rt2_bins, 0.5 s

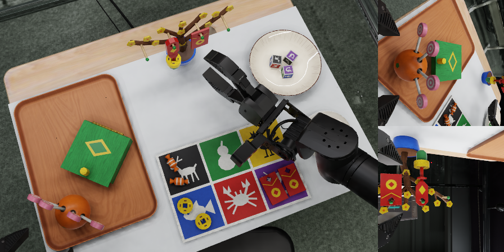R 500 -5 125, 69 72 -2, 2 1 100, 79. L 129 320 90, 68 -29 -68, -39 -92 0, 95. Camera 150 39 877, 26 0 -96, -1 -100 0

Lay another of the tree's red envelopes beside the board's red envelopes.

0 137 132 128 129 126 128 65 128 128 128 128 128 128 31
